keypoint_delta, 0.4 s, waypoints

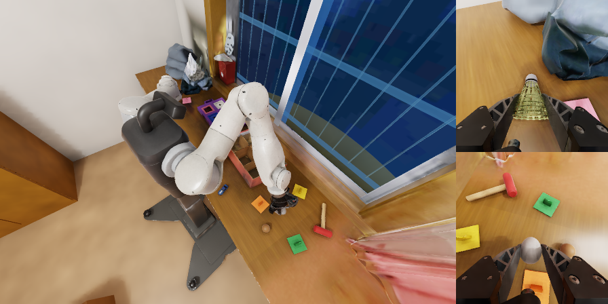R 257 825 241, 31 91 -27, -66 0 -75, 35. L -442 886 1202, -6 81 59, 100 0 9, 42. Camera 913, 0 82 58, 100 0 0

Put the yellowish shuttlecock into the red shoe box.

R500500500476500473523500526 L499476499459499496542500504
